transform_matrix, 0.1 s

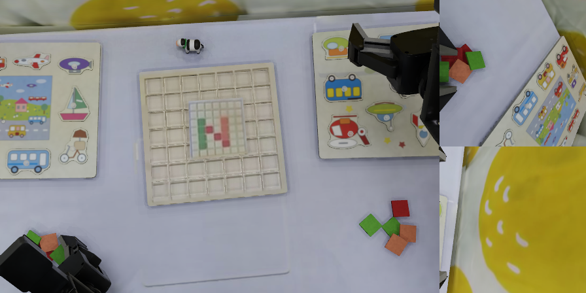R 460 -228 216, 80 10 -59, 14 -99 1, 107. L 193 245 26, 48 46 -75, 69 -72 0, 36. Camera 158 5 837, 23 -1 -97, -4 -100 0
right matrix: 0.579 0.137 0.804 0.460 0.092 -0.990 0.103 -0.228 0.810 0.015 -0.586 0.216; gripper: 0.107
left matrix: 0.537 0.694 0.480 0.193 0.517 -0.720 0.463 0.245 0.666 -0.001 -0.746 0.026; gripper: 0.036

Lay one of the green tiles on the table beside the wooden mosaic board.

left matrix: 0.540 0.691 0.481 0.193 0.515 -0.723 0.461 0.244 0.666 -0.001 -0.746 0.020; gripper: 0.035
